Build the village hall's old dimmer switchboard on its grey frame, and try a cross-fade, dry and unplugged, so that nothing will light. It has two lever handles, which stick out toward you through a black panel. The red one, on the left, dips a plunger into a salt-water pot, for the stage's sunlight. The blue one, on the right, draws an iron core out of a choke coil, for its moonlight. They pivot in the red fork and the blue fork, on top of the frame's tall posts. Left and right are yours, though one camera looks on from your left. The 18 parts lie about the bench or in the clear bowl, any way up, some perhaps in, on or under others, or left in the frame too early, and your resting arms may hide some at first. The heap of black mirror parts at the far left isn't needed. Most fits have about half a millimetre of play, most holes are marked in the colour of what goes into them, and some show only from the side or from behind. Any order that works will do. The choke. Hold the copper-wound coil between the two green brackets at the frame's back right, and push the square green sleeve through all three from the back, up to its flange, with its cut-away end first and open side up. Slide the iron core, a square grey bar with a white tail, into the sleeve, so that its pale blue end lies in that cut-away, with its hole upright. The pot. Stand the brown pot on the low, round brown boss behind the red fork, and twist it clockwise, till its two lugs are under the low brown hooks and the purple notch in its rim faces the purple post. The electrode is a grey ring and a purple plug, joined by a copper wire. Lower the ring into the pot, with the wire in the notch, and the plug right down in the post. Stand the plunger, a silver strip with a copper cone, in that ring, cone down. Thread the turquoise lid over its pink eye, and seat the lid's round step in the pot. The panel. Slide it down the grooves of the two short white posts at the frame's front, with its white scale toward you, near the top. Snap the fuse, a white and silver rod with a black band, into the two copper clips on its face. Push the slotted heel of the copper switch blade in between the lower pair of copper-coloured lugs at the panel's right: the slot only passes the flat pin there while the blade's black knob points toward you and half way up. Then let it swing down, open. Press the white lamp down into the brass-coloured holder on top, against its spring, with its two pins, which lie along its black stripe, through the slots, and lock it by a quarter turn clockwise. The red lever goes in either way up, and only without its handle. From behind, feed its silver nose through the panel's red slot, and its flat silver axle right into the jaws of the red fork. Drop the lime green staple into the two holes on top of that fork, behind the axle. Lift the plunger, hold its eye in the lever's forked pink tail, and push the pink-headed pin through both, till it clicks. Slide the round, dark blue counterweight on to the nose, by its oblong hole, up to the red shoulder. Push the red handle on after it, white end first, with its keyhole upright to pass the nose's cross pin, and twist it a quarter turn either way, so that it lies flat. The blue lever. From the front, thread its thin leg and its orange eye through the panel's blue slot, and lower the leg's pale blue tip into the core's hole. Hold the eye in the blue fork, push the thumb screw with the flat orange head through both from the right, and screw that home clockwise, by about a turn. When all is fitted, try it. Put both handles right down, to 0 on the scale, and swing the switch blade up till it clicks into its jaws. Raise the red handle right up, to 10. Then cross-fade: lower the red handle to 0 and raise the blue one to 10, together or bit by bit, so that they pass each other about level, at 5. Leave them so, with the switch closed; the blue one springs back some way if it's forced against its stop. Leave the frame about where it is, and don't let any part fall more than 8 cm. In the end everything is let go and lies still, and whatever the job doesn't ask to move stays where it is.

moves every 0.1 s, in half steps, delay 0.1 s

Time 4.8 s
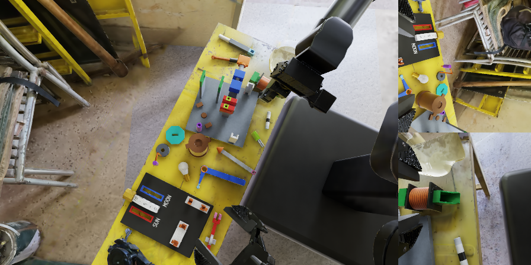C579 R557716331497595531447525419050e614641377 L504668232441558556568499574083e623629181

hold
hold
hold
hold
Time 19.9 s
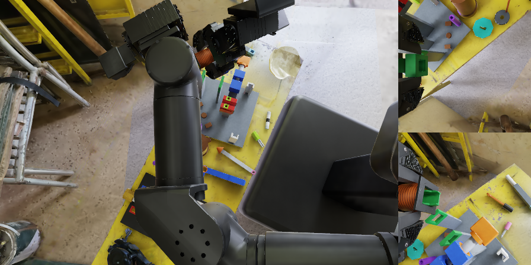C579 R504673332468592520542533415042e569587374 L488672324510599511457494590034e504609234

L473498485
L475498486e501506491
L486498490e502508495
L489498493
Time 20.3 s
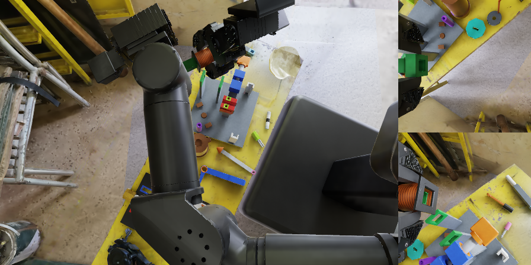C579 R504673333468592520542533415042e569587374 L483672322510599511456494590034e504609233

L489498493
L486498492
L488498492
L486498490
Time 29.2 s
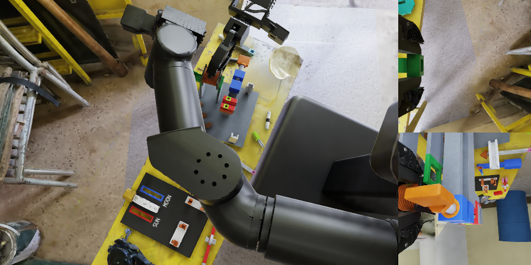C579 R509685322451527417485404478042e606623388 L477693336477597509532499595034e508606251

hold
hold
R501510502502500506490 L500494500501500502490
R503520501504500511490 L500490500501500504490
R502524499504500509490 L499492503
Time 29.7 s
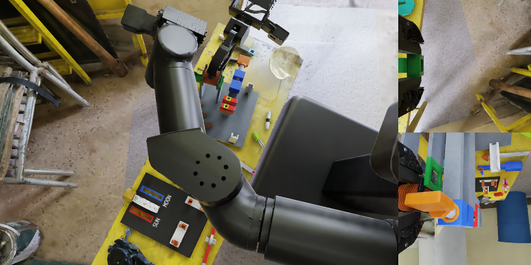C579 R509687323451527417488404476042e606624388 L478693336476597509532499595034e508606251

R501524497502500506490 L499494503
R499526498 L498496501
R502530499 L498498501
R500520500 L496498501
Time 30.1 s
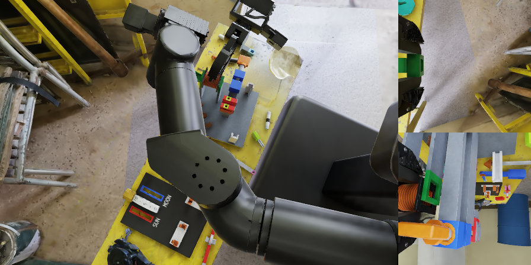C579 R509691323450526418492404475042e606626387 L478692336475596509533499595034e508606250

R500510500 L502498499
L508498499
L512500498
L513502495
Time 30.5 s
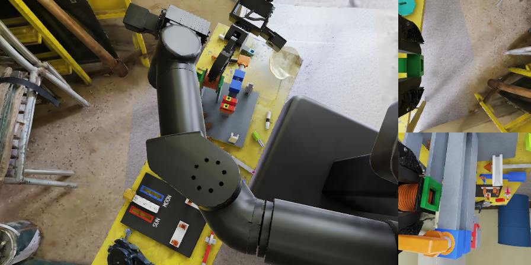C579 R509693323450526418491404475042e605627386 L479692336475596509532499595034e507606249

L509502496
L507502497
L507502497
L511504496
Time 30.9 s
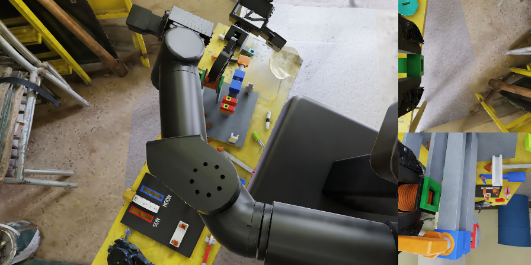C579 R509693323450526418491404475042e605627386 L480692335475596510532499595034e507607248

L512504498
L510504498
L506502498
L504502499
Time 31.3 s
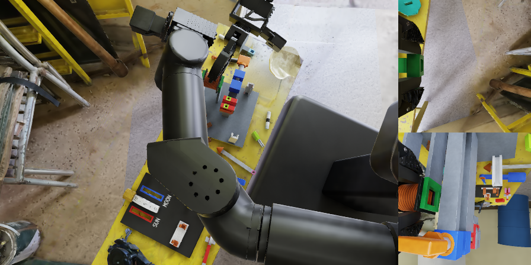C579 R509693323450526418491404475042e605627386 L482692335475596509532499595034e507607247

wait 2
R500498500
hold
R500498500500500500514
R501498497500500500505
hold
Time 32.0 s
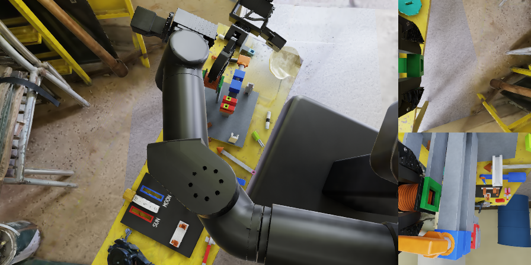C579 R509693322450526418491404475047e605627386 L482692334475596509532499595034e507608247

hold
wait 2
L503504501501500497490
L503508503500500496490
L509508501
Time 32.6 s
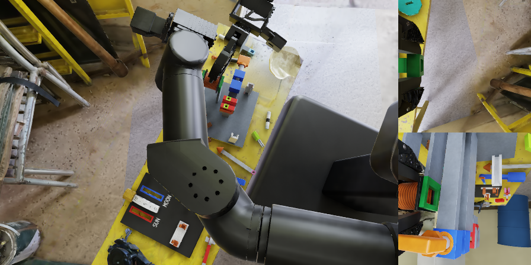C579 R510693322450526418491404475046e605627386 L482693334476597510532499595034e507608247

L513506500499502496490
L519506499
L523506498
L524504495
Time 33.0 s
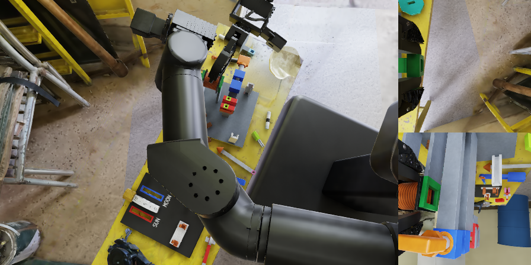C579 R510693322450526418491404475046e605627386 L483693334477597509532499595034e507608247

L526502495
L526502495
L524500495
L522500496
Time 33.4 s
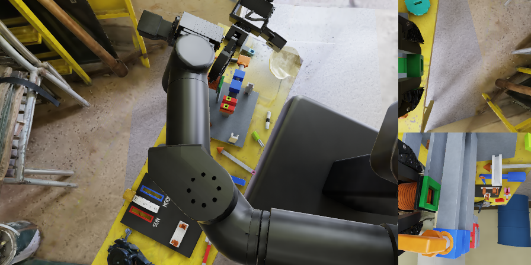C579 R509693322450526418491404475046e605627386 L487694333477597509532498595034e507609245

L515500499
L513500500
L513500500
L515500499
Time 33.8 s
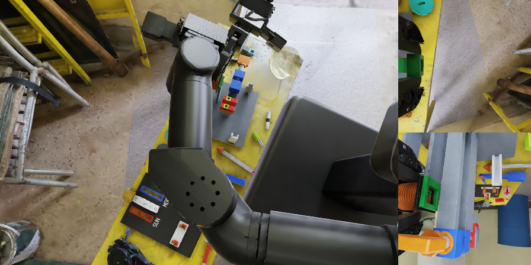C579 R509693322450526418491404475046e605627386 L490693332478597509532499595034e506609243

L515500499
L515500499e496488500
L511500500e496486501
L509500501
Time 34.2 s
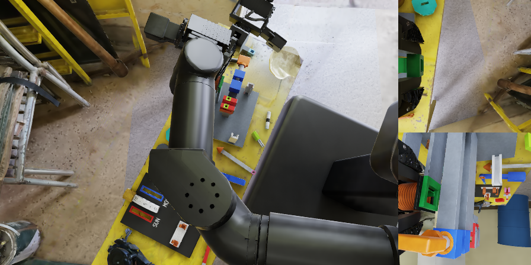C579 R509693322450526418491404475046e605627386 L491693331477597509532498595034e506609243

L507500502
L507500502
L505500502
L505500502
L504500500
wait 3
R501500502500500500511
R501500502500500500511
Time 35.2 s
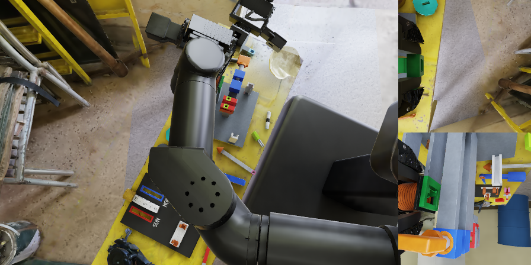C579 R509693322450526418491404475047e605627386 L491693331478597509532499595034e506608243

R500500500500500500509
hold
hold
hold
